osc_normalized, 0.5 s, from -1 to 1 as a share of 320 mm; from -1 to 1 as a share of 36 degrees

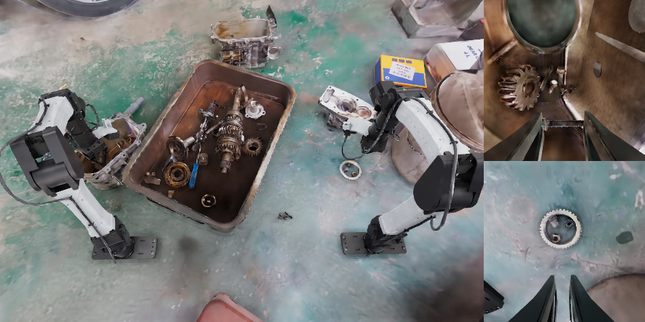R 276 -388 151, -1 0 -100, 89 -46 -1, 15. L 278 507 103, -25 -4 -97, -57 -80 18, 38. Camera -170 23 928, 47 0 -88, -2 -100 0

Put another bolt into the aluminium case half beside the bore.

[0.000, 0.000, 0.000, 0.000, 0.000, 0.000, 0.73, -0.012, -0.002, -0.094, -0.027, 0.073, 0.004, 1.00]
